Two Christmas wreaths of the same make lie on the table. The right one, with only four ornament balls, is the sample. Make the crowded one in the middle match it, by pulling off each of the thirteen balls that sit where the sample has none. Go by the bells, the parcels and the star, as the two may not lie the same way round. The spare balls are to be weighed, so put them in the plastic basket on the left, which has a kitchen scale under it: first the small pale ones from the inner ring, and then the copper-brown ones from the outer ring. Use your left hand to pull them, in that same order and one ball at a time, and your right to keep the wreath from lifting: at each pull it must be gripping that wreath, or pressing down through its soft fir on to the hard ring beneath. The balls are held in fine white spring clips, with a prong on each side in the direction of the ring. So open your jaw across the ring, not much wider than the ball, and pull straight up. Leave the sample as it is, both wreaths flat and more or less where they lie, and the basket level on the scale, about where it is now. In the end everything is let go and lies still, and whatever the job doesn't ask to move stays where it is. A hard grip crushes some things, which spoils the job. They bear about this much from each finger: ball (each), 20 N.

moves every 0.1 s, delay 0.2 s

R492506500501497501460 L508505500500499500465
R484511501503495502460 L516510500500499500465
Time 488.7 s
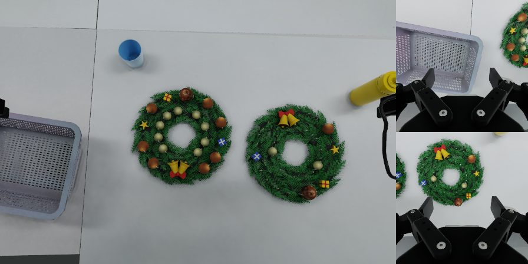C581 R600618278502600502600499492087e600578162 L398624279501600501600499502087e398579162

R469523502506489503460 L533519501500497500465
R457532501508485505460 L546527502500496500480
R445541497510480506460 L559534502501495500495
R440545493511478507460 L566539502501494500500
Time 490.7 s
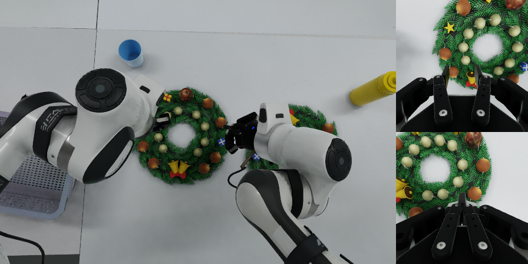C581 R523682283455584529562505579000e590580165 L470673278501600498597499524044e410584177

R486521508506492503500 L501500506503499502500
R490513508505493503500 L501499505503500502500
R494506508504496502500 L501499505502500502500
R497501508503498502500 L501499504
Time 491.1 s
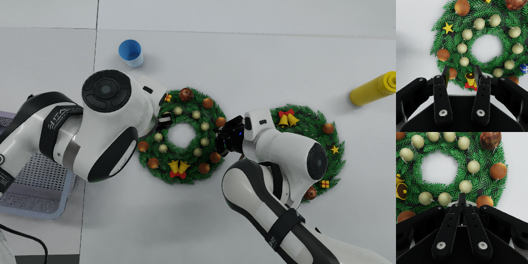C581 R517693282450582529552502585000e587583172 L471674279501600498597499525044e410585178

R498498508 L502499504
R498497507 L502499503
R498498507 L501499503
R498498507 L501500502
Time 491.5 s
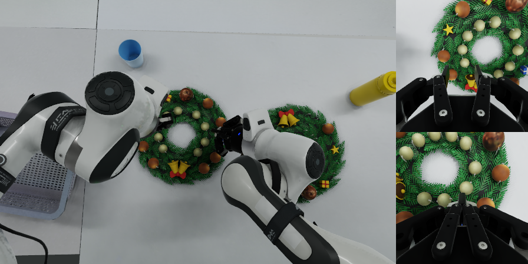C581 R516694283449581529550501586000e587584174 L471674279500600499597500525044e411585178

R499499506 L500500502
R499500505
R499501503
hold
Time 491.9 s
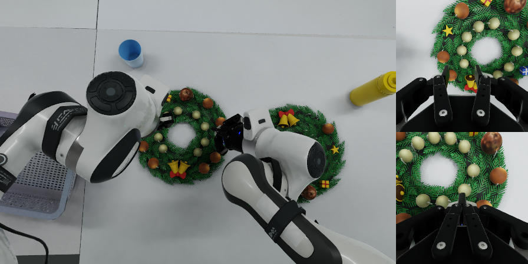C581 R516694284448580530550500587000e587584174 L471674280500600500597500525044e411585178

hold
hold
hold
hold
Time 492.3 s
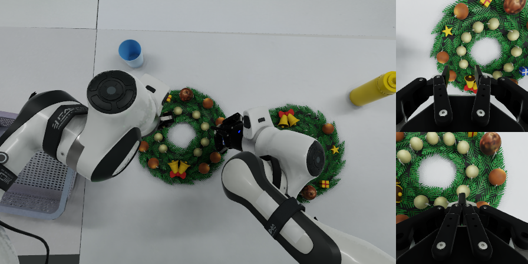C581 R516694285447580530550500587000e587584175 L471674280500600500597500525044e411585179

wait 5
R501507497 L499511498500501500492
R501514496 L499522498500503500492
R501523496 L499543497500505500492
R502531496 L499561497501508500500
R502534497 L500569497501509499500
R503533498 L500570497501510499500
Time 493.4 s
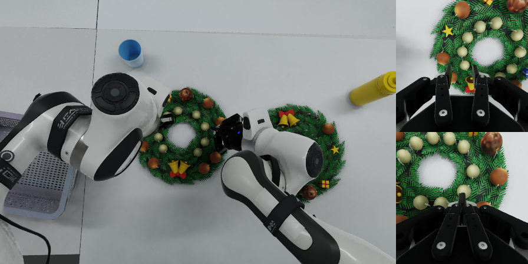C581 R515696284447579531550500587000e587585176 L471680280499600499597501523036e411586180

R502527499 L500558497501507499500
R502522501 L499546498501505499500
R500516502 L499533499501504499500
R499512503 L498526500502503499500
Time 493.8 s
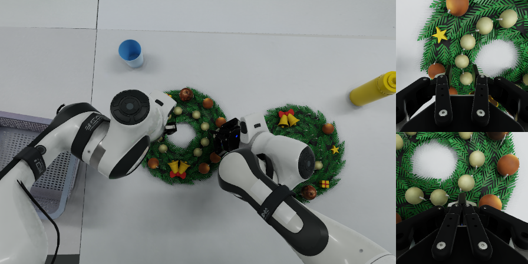C581 R516705283448580530550500587000e586587181 L471699279499600498598502517036e412589185

R499511503 L498521500502503499500
R499510503 L498519500502502499500
R500511503 L498514499
R500512503 L498509500
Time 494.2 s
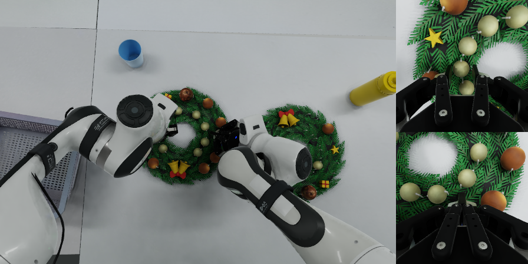C581 R516709283448580530550500587000e586589183 L471707279499600498599501516036e413591189

R501513503 L498506500
R501516502 L498504500
R501516502 L498504500
R501516502 L498504500
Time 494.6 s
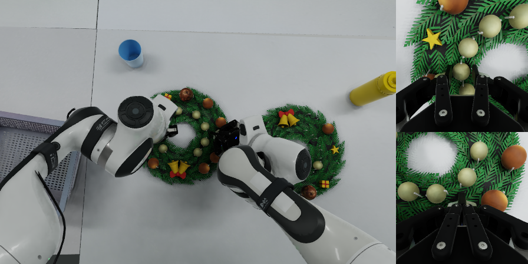C581 R516710283447579531550500586000e586589184 L471709279499600498599501516036e413591190

R501516502 L498503499
R502516502 L498502498
R502516502 L499500498
R502516502 L500498498
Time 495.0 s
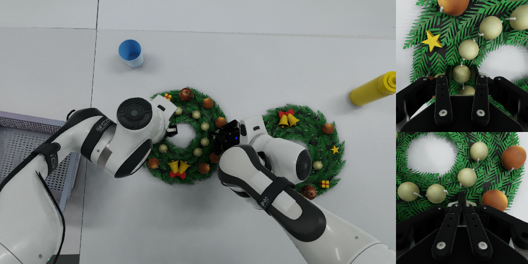C581 R516710283447579531550500586000e586589184 L471710279500600499599500515036e413591190

R502516502 L500497498
R502516501 L499496499
R502516501 L499496499
R502516501 L498497499
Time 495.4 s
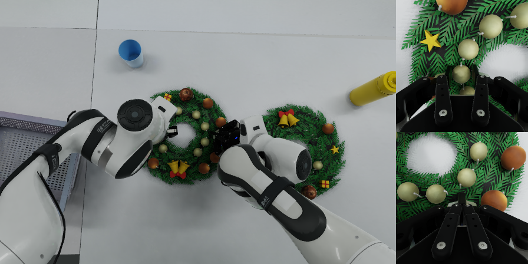C581 R516710283447579531550500587000e586589184 L471710279500600500599500515036e413591189

R502515501 L499498498
R502515501 L499499498
R502516501
R502516501
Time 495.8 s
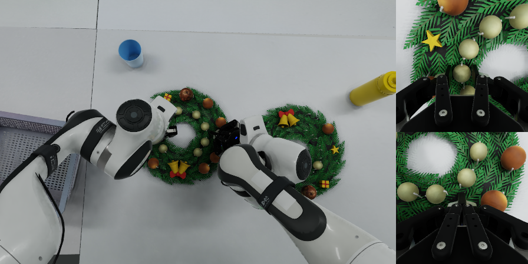C581 R516710283447579531550500587000e586589184 L471709279500600500599500515036e413591189

R502515501
R502515501
R502516501 L500500500500500500491
R502515501 L500500500500500500491
R502515501 L500500500500500500492
R502516501
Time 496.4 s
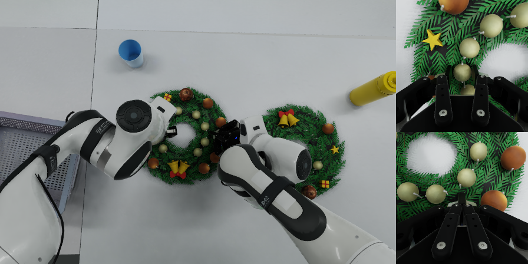C581 R516710283447579531550500587000e586589184 L471709279500600500599500514032e413591189

R502516501
R502516501
R502515501
R502515501
R502516501
R502515501
R502515501 L500498500
R502516501 L500496500
R502515501 L500491500
R502515501 L500487500
R502516501 L500478500
R502516501 L500469500
R502516501 L501458500
R502516500 L502450499
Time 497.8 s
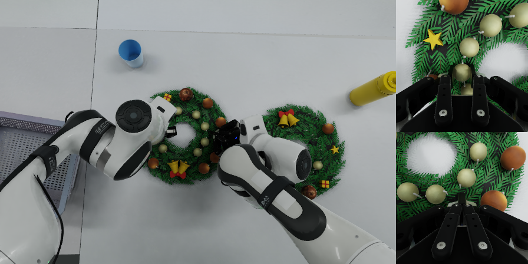C581 R516710283447579531550500587000e586589184 L471708279499600501599501514028e413590188

R502515500 L503462498
R502515500 L506477499
R502516500 L507491499497500498500
R502516500 L509499500497500497500
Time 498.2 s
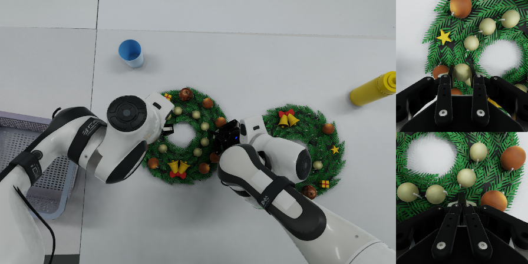C581 R516710283447579531550500587000e586589184 L469696279497600502599502514028e412587183

R502516500 L509501500497500497500
R502515500 L509501501497500497500
R502515500 L508501502498500498500
R502516500 L506501503
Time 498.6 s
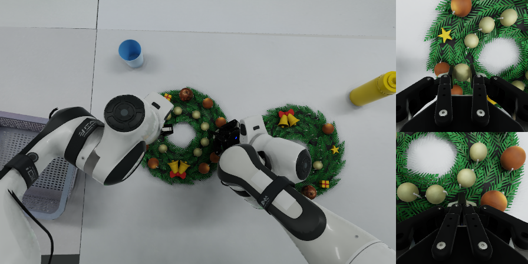C581 R516710283447579531550500587000e586589184 L469694278498600501599502514028e412587181

R502516500 L505502504
R502516500 L503502503
R502515500 L501501502
R502516500
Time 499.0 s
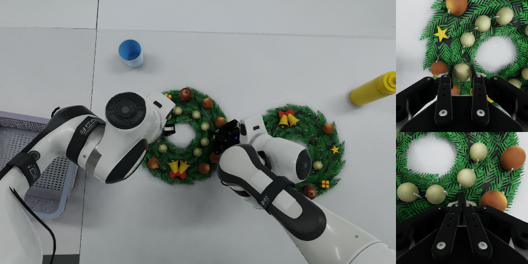C581 R516710283447579531550500587000e586589184 L471694278499600500599501514028e412587182

R502515500
R502515500
R502516500
R502516500
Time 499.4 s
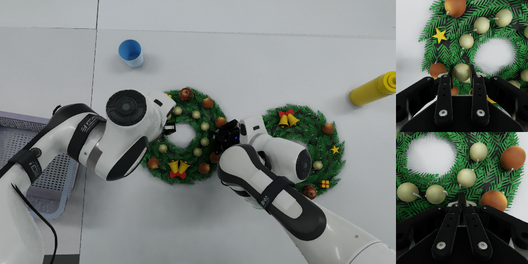C581 R516710283447579531550500587000e586589184 L471695279500600500599500514028e412587183

R502515500 L499499499
R502516500 L498499499
R502516500 L498499499
R502515500 L498499499
R502515500 L497491499
R502516500 L495483499
R502516500 L483468497
R502516500 L472455496
R502516500 L454449493
R502516500 L440448491
R502515500 L428455489
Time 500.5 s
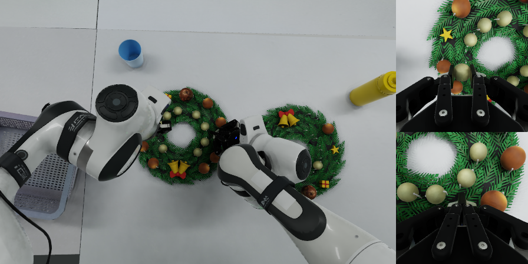C581 R516710283447579531550500586000e586589184 L467687279500600499599500514028e410586180

R502516500 L422464486
R502516500 L419474483
R502516500 L418481481
R502515500 L418490481
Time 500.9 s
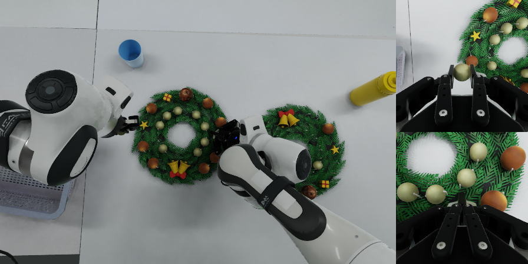C581 R516710283447579531550500586000e586589184 L447673279500600499599500514028e405581170

R502516500 L418496481
R502516500 L419506481
R502516500 L420514482
R502515500 L427529484
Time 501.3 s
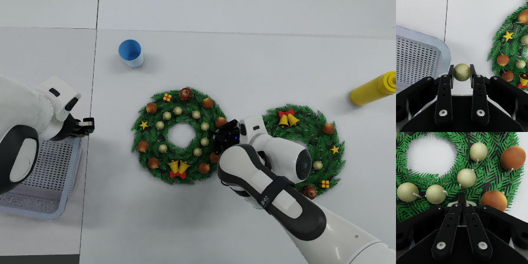C581 R516710283447579531550500586000e586589184 L422668276499600499599501514028e402579161

R502515500 L433541487
R502515500 L448555490
R502516500 L461563492
R502516500 L477563496
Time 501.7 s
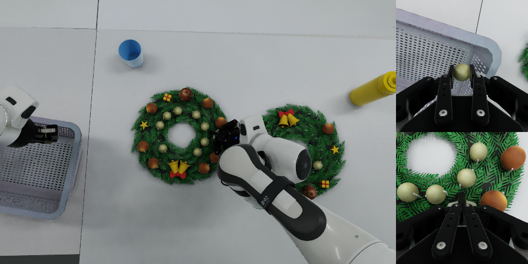C581 R516710283447579531550500586000e586589184 L399675272500600498599501514028e399578158

R502515500 L488560499
R502516500 L494549502
R502516500 L497540504
R502516500 L497529504
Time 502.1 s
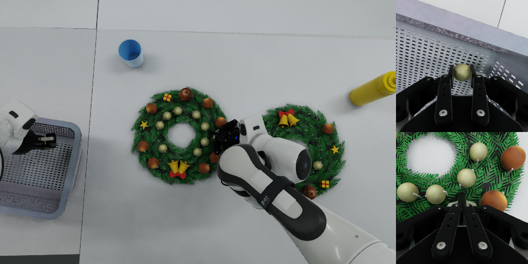C581 R516710283447579531550500586000e586589184 L392692270500600498599500515028e397578161

R502516500 L496523504
R502516500 L496516503502500501509
R502516500 L496512503502500501509
R502516500 L496509503502500501509
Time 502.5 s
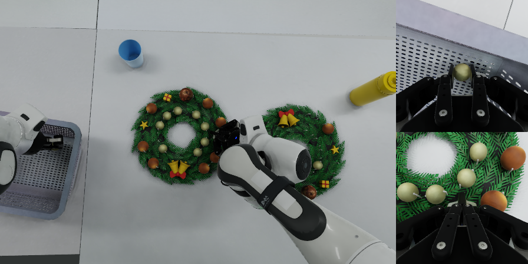C581 R516710283447579531550500586000e586589184 L392700270501600498599500515028e397579166

R502515500 L496507503
R502515500 L496506503
R502516500 L496506503
R502516500 L496506503
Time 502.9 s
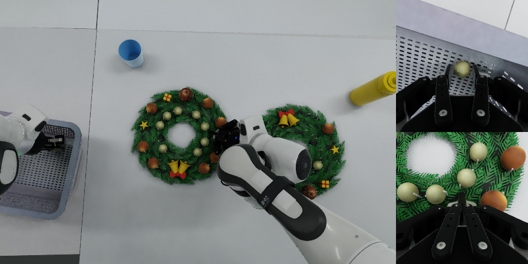C581 R516710283447579531550500586000e586589184 L392701270501600498599500515037e397580166

R502516500 L497506502
R502515500 L498505501
R502515500 L499502500
R502516500
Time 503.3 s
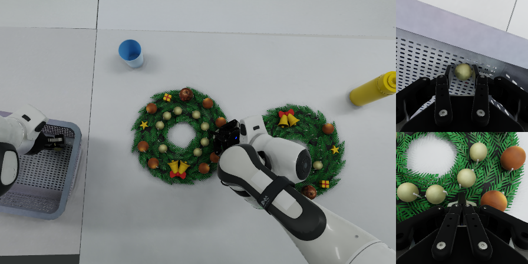C581 R516710283447579531550500586000e586589184 L391703271501600499599500515037e397580167

R502516500
R502516500
R502516500
R502515500
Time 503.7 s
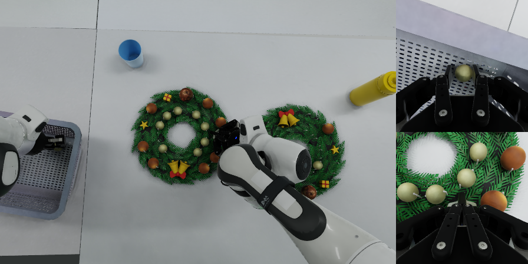C581 R516710283447579531550500586000e586589184 L391703271500600500599500515037e397580167

R502516500
R502516500
R502515500
R502515500 L500488500
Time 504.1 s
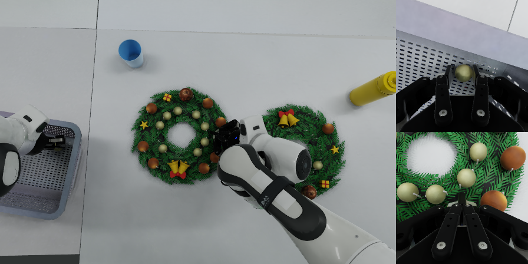C581 R516710283447579531550500586000e586589184 L391703271500600500599500514037e397580167

R502516500 L500478500
R502515500 L502456500500497500500
R502515500 L504438498500495500500
R502516500 L516423496499491500500
R502515500 L527417495499488500500
R502515500 L549428494499487500500
